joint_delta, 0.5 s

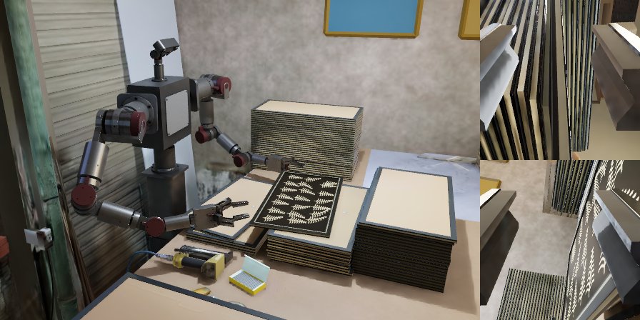R joints 89 -50 -109 -82 15 -28 108, 453 -285 192, 80 60 5, 14 -10 -99, 38. L joints 90 91 -87 -63 -2 -29 -90, 534 372 124, 95 -32 1, -2 -2 100, 38. Camera 935 -1678 932, -32 88 -34, 94 34 0

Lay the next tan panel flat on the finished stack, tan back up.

R461483514481503493475501 L552510502453512500504501
